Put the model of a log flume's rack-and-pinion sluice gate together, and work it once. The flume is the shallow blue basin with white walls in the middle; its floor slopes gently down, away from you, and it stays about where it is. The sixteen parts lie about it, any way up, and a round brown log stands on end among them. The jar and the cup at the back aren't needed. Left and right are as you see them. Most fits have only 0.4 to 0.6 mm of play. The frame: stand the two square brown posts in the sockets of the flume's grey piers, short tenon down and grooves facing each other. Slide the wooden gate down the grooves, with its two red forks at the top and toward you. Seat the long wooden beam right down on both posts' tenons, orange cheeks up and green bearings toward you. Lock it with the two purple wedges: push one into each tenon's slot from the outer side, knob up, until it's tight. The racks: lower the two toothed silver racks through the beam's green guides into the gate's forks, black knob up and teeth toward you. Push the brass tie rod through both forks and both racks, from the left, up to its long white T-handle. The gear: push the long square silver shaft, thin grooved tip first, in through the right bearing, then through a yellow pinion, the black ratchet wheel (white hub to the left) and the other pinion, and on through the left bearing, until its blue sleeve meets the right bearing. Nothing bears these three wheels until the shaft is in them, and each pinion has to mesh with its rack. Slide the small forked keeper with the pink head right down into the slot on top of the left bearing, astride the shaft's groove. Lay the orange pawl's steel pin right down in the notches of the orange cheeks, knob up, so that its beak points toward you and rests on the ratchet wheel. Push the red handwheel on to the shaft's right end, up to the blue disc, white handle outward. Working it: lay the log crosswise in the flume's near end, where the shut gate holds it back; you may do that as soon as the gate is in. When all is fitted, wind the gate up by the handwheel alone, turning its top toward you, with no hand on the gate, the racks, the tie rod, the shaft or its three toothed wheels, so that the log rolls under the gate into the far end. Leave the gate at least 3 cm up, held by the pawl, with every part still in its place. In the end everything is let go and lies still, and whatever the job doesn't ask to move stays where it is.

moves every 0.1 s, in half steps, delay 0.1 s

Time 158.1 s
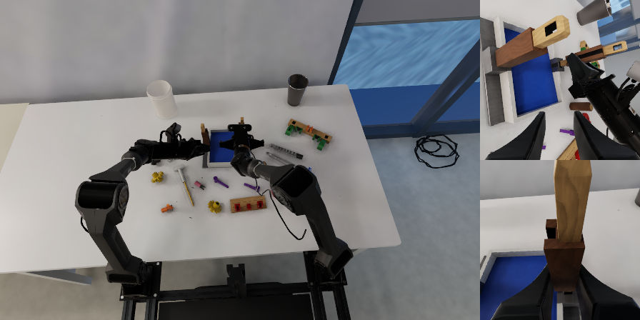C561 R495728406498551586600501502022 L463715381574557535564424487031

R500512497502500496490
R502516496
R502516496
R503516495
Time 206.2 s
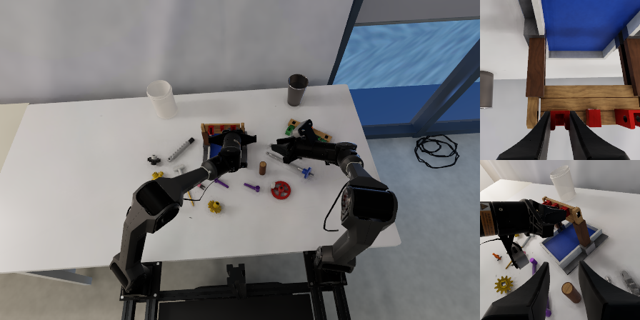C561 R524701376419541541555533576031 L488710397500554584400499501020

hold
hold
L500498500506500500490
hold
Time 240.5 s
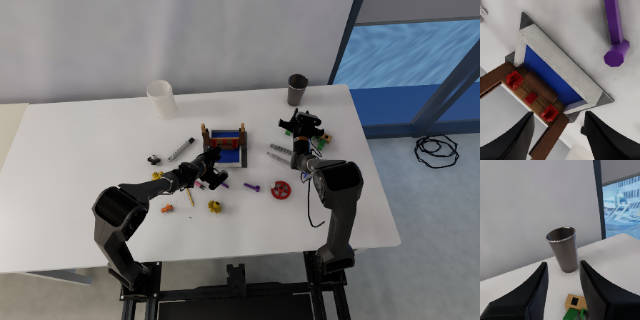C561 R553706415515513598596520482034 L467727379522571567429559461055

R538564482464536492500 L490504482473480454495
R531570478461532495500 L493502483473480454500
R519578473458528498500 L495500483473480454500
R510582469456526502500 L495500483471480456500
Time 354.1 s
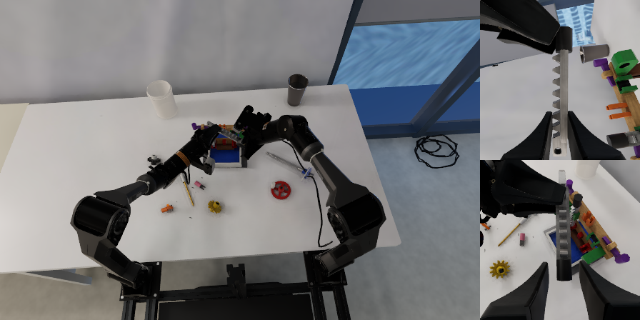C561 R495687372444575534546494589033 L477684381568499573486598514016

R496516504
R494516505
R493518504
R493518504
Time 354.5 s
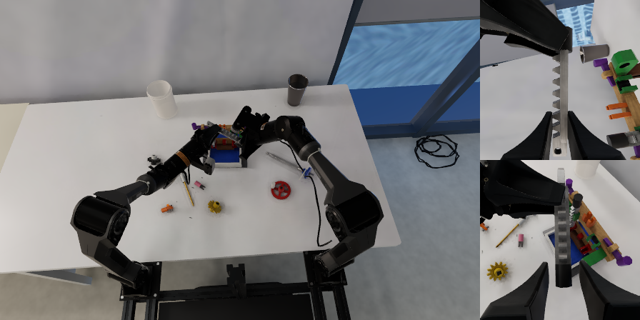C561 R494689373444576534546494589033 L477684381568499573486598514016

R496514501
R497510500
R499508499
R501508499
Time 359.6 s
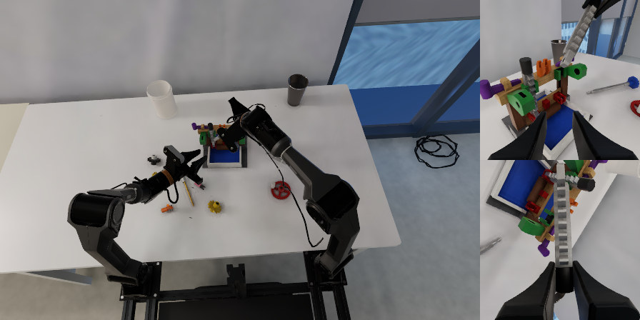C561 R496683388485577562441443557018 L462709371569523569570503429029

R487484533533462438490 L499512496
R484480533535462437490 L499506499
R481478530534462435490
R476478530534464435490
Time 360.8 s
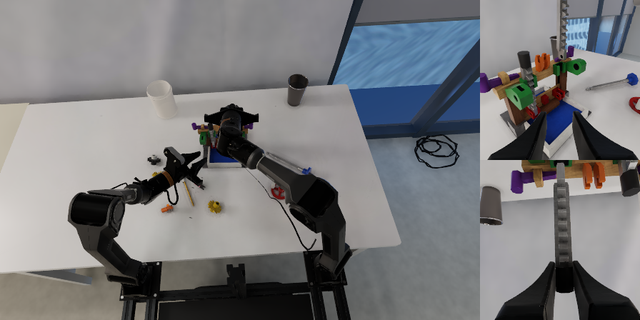C561 R489678398500549587400499501018 L462710371569524568570502429029

R494514502
R493514501
R493516501
R496514501
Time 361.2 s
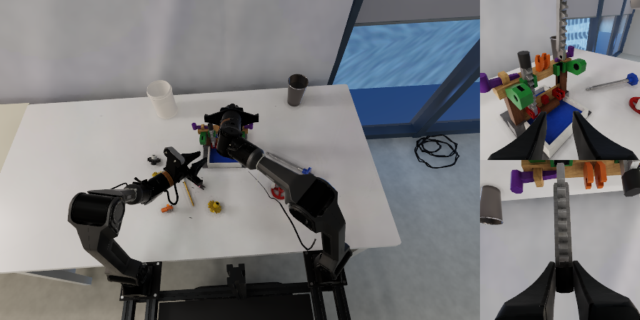C561 R489679398500548588400499501018 L462710371569524568570502429029

R496510501
R497504500
hold
hold
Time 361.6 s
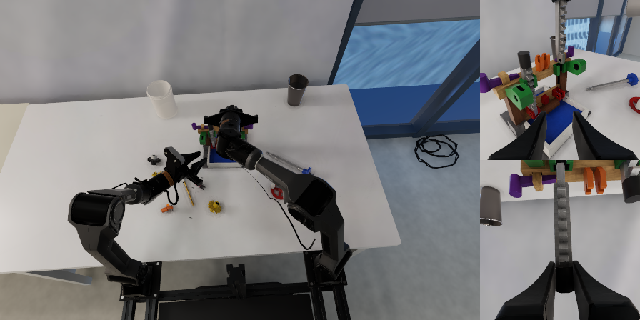C561 R488681398500548588400500500018 L462710371569524568570502429029

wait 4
R501500499
R501500499501500501490
R501502499
R501500499
R501502499
R500502500
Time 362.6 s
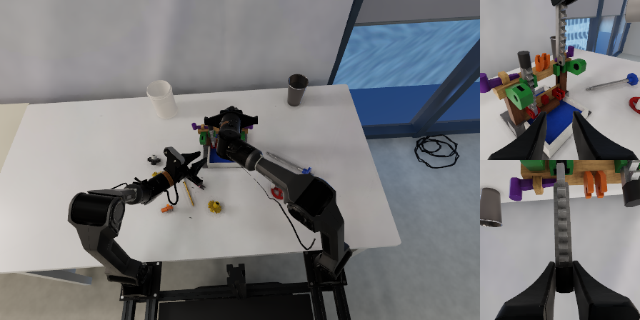C561 R488682398501548588400500500018 L462710371569524568570502429029

R500504500
R500506500
R500510500
R500512503
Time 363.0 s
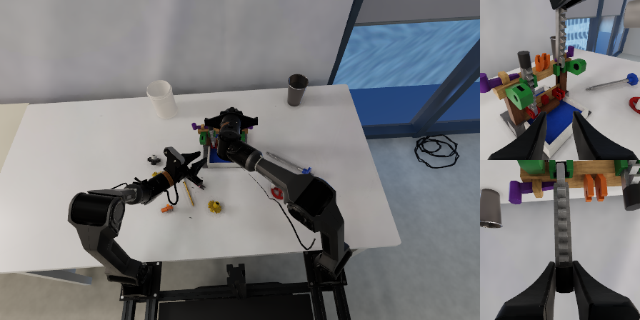C561 R488683398500548588400500500018 L462710371569524568570502429029

R500510503
R501506501
R501504501
hold
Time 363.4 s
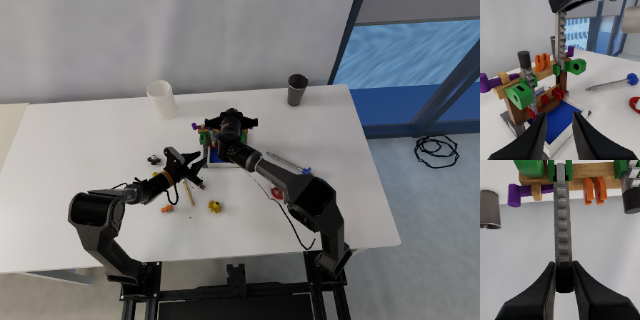C561 R488684398500547588400500500018 L462710371569524568570502429029

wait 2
R500506500
R500508500
R500510500
R501512501
R501512501
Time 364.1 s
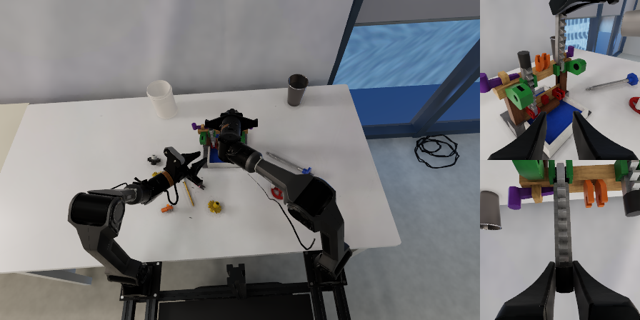C561 R488685398500547588400500500018 L462710371569524568570502429029

R501514501
R501514501499502501490
R501516501
R500524503
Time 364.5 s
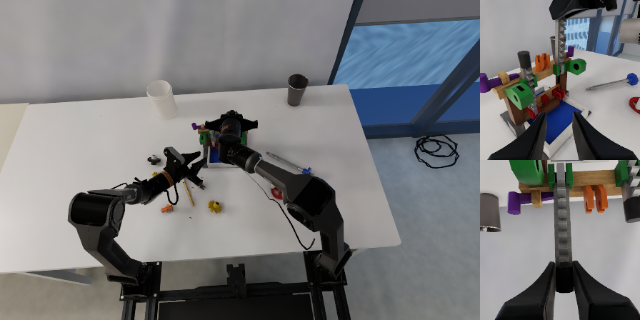C561 R488687398500548588400499500018 L462710371569524568570502429029

R499532501
R499540501
R499540501
R500528500
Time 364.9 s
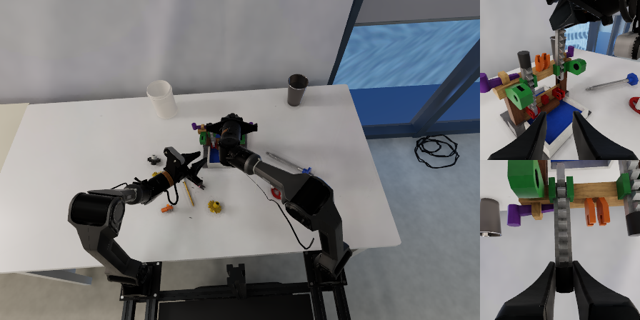C561 R488692399500548588400499501018 L462710371569524568570502429029

R501522501
R501518501
R501520501
R500520500
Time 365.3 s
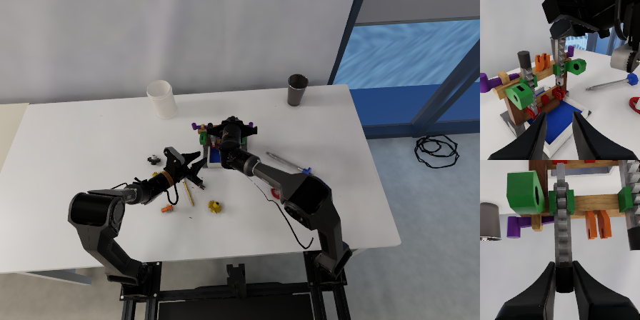C561 R488696399500548588400499501018 L462710371569524568570502429029

R500520500
R500520500
R501516501
R500510500
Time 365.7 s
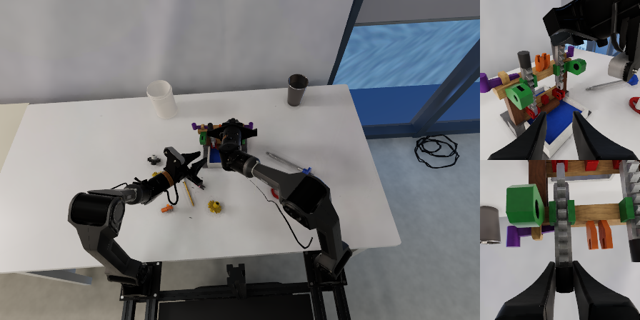C561 R488699399500548588400499501018 L462710371569524568570502429029

R500504500
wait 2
R500506500
R500508500
R499512499
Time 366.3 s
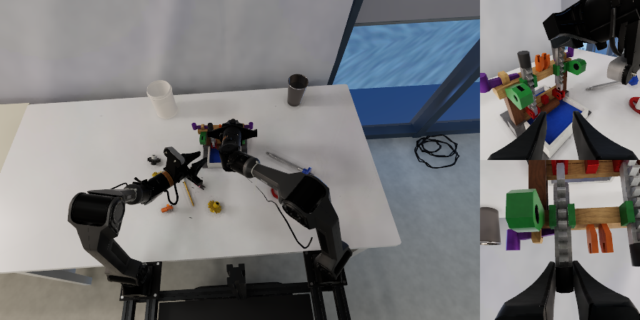C561 R488700399500548588400499501018 L462710371569524568570502429029

R499514499
R500516500
R500518500499500499490
R500524500
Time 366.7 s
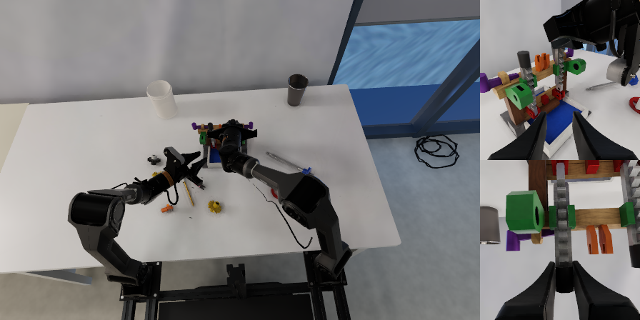C561 R488700399500547588400500500018 L462710371569524568570502429029

R500530500
R500532500
R499536499
R499542499
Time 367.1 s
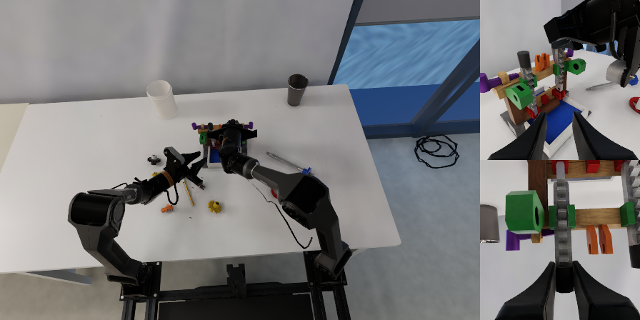C561 R488700399500545589400500500018 L462710371569524568570502429029

R499544499494502500490
R499544499493502498490
R497544497492502500490
R500542497492502500490
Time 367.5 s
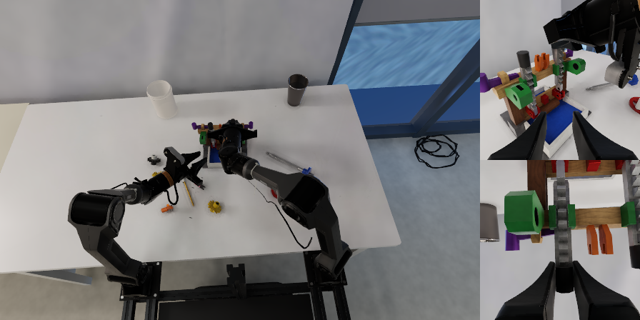C561 R488700399500544590400500500018 L462710371569524568570502429029

R500542497492502500490
R500540497492502500490
R500528497494500500490
R500506497
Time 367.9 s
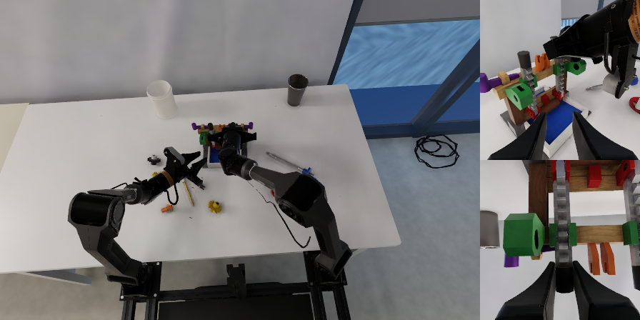C561 R488705399501547588400501500018 L462710371569524568570502429029

R500506497
R500506497
R500506497
R500506497
R500506497
R500504497
R500504497
R501504499
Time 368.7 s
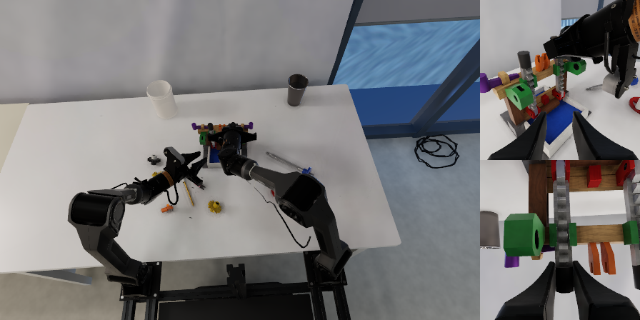C561 R488705399501547588400500500018 L462710371569524568570502429029

R501504499
R501504499
R501504499
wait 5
R501496499
R503488500
R503488500501500499490
R503490500
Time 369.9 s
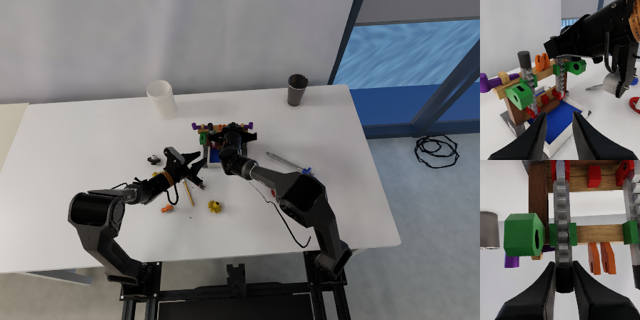C561 R488705399500547588400500500018 L462710371569524568570502429029

R501490499
R500490500503502500490
R500490500
R500490497506500500490
R500492497
R500492497
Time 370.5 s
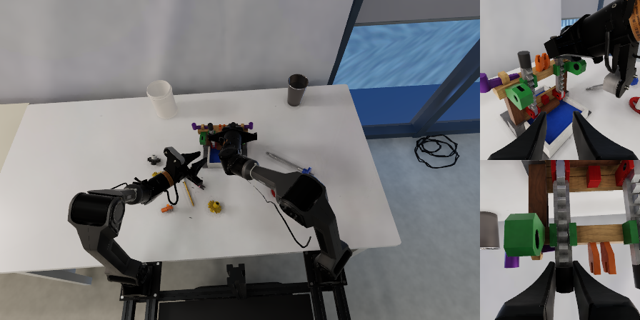C561 R488705399500547588400500500018 L462710371569524568570502429029

R499492499504502499490
R499492499
R499494499
R499494499506502498490
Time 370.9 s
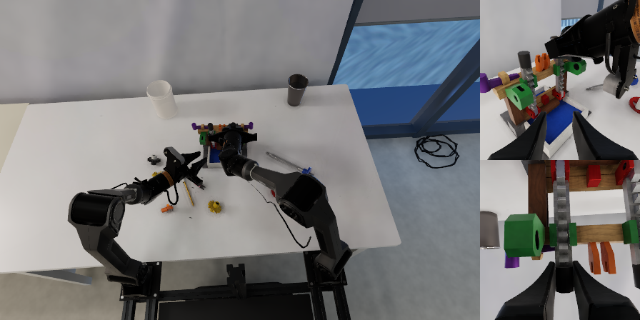C561 R488705399500546589400499500018 L462710371569524568570502429029

R499494499
R499494499
R499498499
R499502499
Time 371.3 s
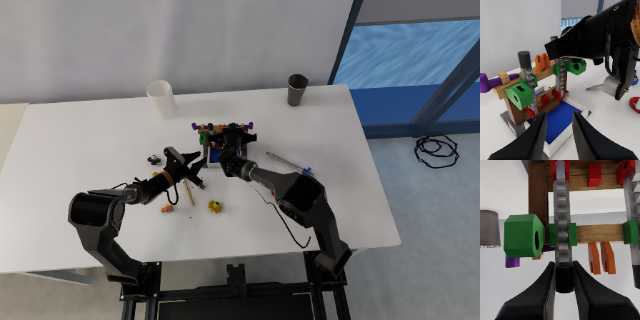C561 R488705399501545590400500501018 L462710371569524568570502429029

R499504499
R497506500
R497504500
R497504500
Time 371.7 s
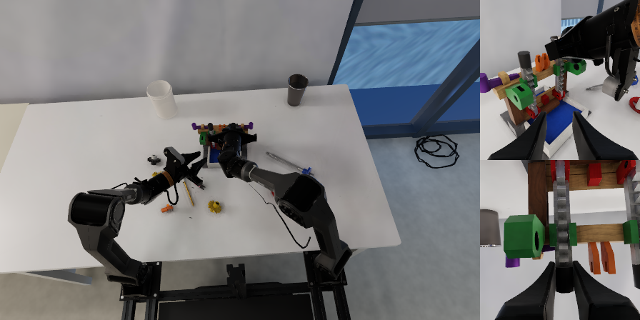C561 R488705399501544590400500501018 L462710371569524568570502429029

R497506500
R497506500
R497504500
R497504500
R499504501
R499504501
R499504501
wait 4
R500502500499498501514
R500502500499498501510
